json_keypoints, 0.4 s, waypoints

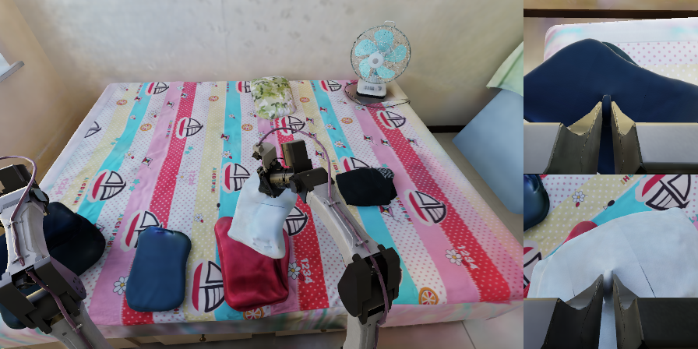R 472 -69 261, 53 64 -55, 76 -65 -3, 10. L 384 665 237, 0 86 -51, 100 -1 -3, 9. Camera -58 -37 894, 68 -4 -73, -7 -100 -1
{"right": {"points": [407.9, -145.3, 327.5, 460.8, -58.9, 261.5, 483.1, -78.3, 260.7]}, "left": {"points": [384.5, 561.8, 297.9, 398.8, 664.9, 236.4, 369.4, 665.2, 237.2]}}

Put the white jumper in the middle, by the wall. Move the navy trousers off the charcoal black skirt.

{"right": {"points": [466.7, -147.0, 366.4, 567.2, -105.9, 314.4, 573.0, -125.1, 314.2]}, "left": {"points": [382.3, 561.0, 313.1, 391.4, 667.1, 257.0, 371.4, 667.1, 257.2]}}
